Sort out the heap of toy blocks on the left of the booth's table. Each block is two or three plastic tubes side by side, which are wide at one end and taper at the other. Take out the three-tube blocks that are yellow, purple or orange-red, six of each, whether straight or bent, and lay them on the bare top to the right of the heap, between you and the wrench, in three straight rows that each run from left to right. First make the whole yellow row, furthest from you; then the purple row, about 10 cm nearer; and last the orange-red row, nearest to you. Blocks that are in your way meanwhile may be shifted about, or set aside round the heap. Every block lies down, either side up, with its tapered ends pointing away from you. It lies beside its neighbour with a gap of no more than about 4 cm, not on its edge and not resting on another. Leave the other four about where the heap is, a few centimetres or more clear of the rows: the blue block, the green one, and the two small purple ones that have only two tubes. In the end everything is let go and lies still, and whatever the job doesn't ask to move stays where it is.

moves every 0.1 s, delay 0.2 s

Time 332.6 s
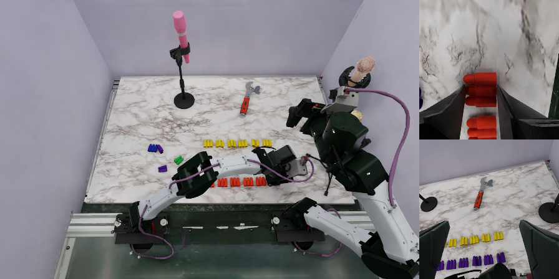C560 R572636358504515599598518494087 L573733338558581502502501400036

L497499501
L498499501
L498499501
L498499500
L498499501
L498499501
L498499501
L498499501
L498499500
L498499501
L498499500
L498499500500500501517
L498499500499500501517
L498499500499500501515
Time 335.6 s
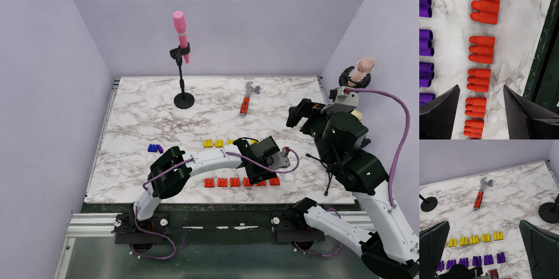C560 R572636358504515599598518494087 L548717337549587507516498401051

L473482508500490497500
L472482509500489498500
L468485507500488499500
L459487506499487500500
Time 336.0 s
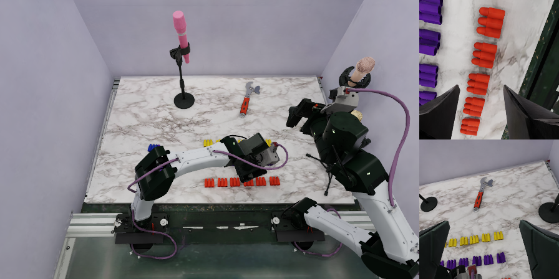C560 R572636358504515599598518494087 L537714338547587510525498403051

L468488505500489500500
L468486506500489499500
L467487506500488500500
L457490504499487501500
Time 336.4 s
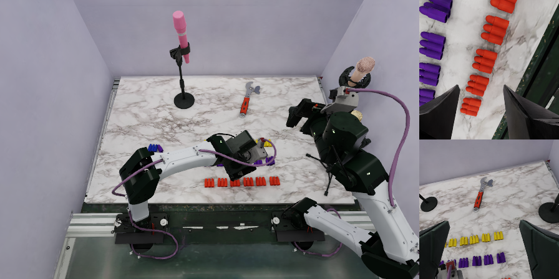C560 R572636358504515599598518494087 L526711339545588514534498406051

L466490506499489501500
L466489505500488500500
L465490504499488501500
L455493503499486502500
